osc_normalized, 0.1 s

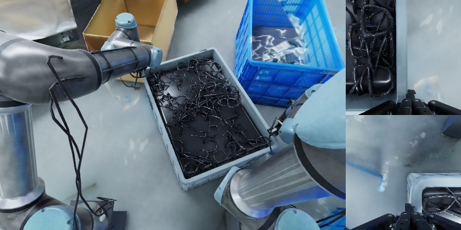R 351 -431 355, 1 0 -100, -35 94 -1, 0. L 692 185 352, -1 1 -100, -36 93 1, 0. Camera 52 -19 1126, 45 3 -89, 1 -100 -3

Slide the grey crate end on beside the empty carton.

[-0.007, 0.002, 0.000, 0.002, 0.000, -0.008, 1.00, 0.008, -0.005, -0.001, -0.002, 0.000, -0.008, 1.00]
